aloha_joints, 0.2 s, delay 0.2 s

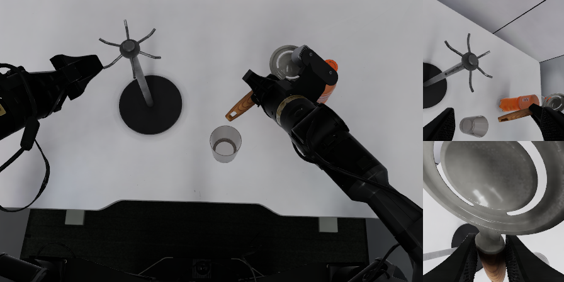R joints 36 82 -61 -19 36 80, 337 -119 256, 62 23 -75, -36 -76 -54, 22. L joints -18 60 -74 -17 55 -35, 282 167 414, 66 -47 -58, 7 -74 67, 73. Camera 28 -30 971, 28 1 -96, 2 -100 0
[-0.307, 1.052, -1.296, -0.299, 0.963, -0.607, 0.73, 0.635, 1.428, -1.069, -0.324, 0.627, 1.401, 0.22]

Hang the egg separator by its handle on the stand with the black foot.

[-0.422, 1.238, -1.430, -0.345, 0.938, -0.884, 0.68, 0.558, 1.330, -1.012, -0.218, 0.555, 1.519, 0.00]
